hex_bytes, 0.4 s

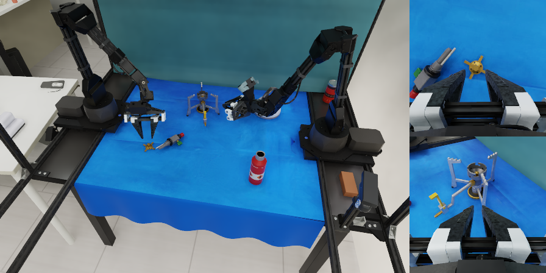R 84 695 902, -72 32 62, 65 -1 76, 13. L -232 734 753, 2 88 -48, -100 1 -3, 33. Camera 792, -1 70 71, 100 1 0

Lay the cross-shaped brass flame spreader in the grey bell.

800800800800800800C207D87F68A56247FCB0D67D
